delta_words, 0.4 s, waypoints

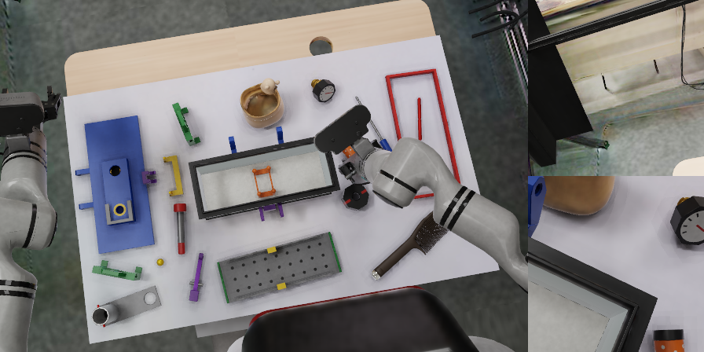R 181 963 215, -1 95 30, 79 -18 59, 38. L -402 812 287, -32 60 73, 94 29 17, 64. Camera 984, 0 98 18, 100 0 0

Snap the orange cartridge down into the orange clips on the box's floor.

R left 2 down 4 away 2 tipaway 0 close 38 L down 1
